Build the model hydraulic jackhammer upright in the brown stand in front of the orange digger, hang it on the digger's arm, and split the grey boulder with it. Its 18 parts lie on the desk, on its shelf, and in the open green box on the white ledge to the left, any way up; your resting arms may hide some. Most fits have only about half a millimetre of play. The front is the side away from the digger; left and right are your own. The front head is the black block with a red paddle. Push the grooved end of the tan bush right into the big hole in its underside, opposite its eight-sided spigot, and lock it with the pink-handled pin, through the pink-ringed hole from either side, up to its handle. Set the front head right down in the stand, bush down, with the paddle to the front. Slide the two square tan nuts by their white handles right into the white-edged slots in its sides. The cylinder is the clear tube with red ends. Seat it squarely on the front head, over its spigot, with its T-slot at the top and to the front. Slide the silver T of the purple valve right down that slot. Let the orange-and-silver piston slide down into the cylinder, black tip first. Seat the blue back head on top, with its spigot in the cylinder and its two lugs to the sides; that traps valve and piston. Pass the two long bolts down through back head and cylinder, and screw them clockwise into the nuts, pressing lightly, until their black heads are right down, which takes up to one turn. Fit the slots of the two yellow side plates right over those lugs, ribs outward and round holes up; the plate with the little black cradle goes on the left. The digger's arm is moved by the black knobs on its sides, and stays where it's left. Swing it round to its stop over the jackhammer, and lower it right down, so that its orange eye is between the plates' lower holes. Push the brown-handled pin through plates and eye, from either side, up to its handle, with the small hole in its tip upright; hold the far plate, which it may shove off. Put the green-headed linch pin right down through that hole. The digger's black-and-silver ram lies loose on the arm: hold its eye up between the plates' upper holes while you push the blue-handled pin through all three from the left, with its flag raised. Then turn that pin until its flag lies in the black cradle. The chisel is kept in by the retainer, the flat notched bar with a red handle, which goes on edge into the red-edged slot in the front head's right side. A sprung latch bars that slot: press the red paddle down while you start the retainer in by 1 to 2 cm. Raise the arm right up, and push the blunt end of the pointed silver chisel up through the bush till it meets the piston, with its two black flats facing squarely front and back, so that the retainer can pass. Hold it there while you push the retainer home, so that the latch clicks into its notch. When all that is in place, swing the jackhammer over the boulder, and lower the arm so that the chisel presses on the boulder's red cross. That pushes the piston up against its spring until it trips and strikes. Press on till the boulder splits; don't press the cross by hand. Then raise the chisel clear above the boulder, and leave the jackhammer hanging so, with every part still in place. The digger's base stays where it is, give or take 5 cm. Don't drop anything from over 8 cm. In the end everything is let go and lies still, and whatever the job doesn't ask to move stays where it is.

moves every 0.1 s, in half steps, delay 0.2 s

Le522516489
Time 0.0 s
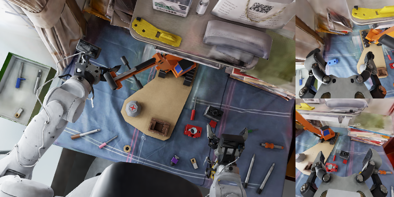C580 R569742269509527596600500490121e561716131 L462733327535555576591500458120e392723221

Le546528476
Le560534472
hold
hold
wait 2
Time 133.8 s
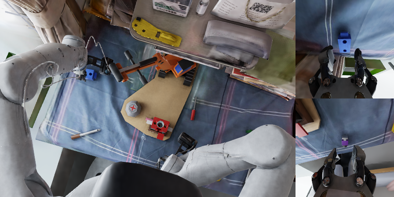C580 R527786232504600506583500444049e577666247 L434784325496600500483499401061e418655284

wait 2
R498510498498500502492 L500514500500500500492
R498518498498500502492 L498524498500500500492
R500520498500500500495 L497528496500500500495
R500518498 L498524498
R500514498 L500518500
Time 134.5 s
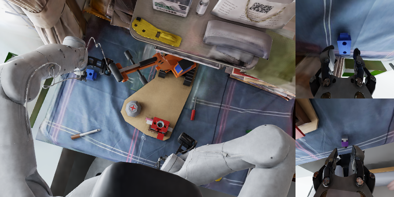C580 R527788232504600505583500444042e576668247 L433787325496600500483499401054e418658284

R500512500 L500516500
R498512500 L500514502
R498512498 L500516500
R498512498 L500516500
R500508498 L500510500
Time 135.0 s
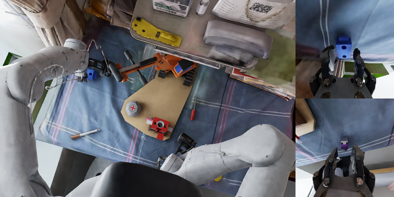C580 R527791231504600506583500444041e576671247 L433791325497600500483499401054e419661284

R500502500
hold
hold
hold
R498500500500500502460 L500500500500500500460
R498500500500500502460 L500500500500500500460
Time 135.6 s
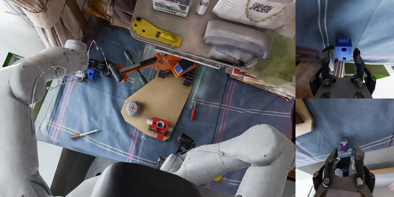C580 R527793231504600506583500444041e575672247 L433792325496600500483499401054e420663285

R500500500500500500472 L500500500500500500460
R500500500500500500481 L500500500500500500460
R500500500500500500481 L500500500500500500460
R502500500498500500481
R500500498
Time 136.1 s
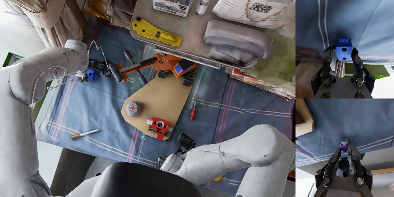C580 R527793231503600506583501444021e575672247 L433792325496600500483499401043e420663285

R502500500
hold
hold
R500472500 L500472500
R500446502 L502444500
R493430514502498502490 L518440486498502490490
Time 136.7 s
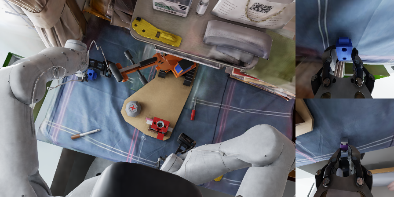C580 R527792231503600505583500444021e576671247 L433792324497600500483499401043e419662284

R488428523504494501490 L536452466496502480490
R488440523504494501490 L533468463496502480490
R485442527502494502490 L536472464496502480490
R482438530500494502490 L543474459493502477490
R479436537505492503490 L544474456493502477490
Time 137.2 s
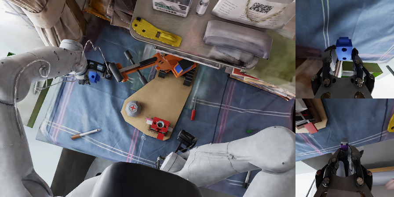C580 R526777234503600506584501446021e578659245 L440781318508600497481499402043e413652283

R479434537505492503490 L545474458495502476490
R480434535503492504490 L546474456495504475490
R479434537505492503490 L544476456495504476490
R481434537505492503490 L545476458493502477490
R479434537503492504490 L546474456493502477490
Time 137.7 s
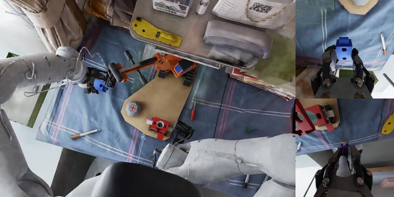C580 R521762242501600507588503452021e579646242 L451776307529595491478498403043e406648280

R481436537503492504490 L543476459495502476490
R468454545502488502490e468452492 L546474454495504475490
R457470551502486498490e443460509 L549472451493504473490
R461480551501486496490 L545476458493502477490
R467502537500488498490 L543478459494502479490
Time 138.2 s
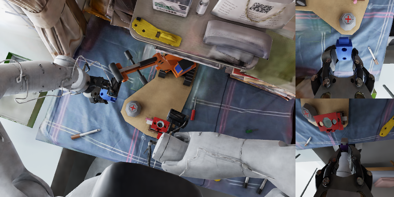C580 R515748250499600507592504460021e577635238 L462770296548587485474498403043e400648278

R471524526498490498490e439496520 L547478450493502475490
R475528515497492496490e432488518 L542478455493502477490
R493514514501496496490 L540478453493504477490
R497504507 L544478454493504477490
Re476480495 L540480455494502479490
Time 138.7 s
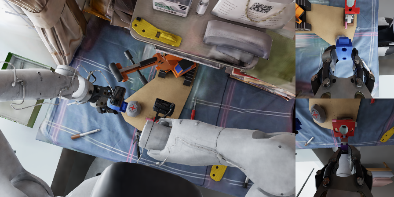C580 R508751257501600506595501468021e564633242 L473764285564574480472499404043e397650276

Re470474492 L523488473496500489490
R505498503 L518490478496502491490
L520490480498502488490
L520490478498502488490
Re481486496 L516492480496500491490
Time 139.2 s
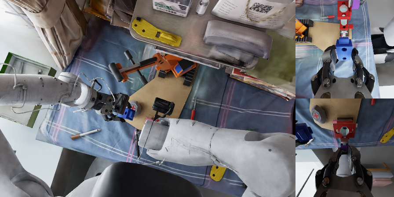C580 R508751258501600507595501469021e560629241 L481760277574563476469499405043e395653276

Re476482495 L513492485496500493490
L512494487
L510494490499500494490
L510494490499500494490
L510496488499500494490
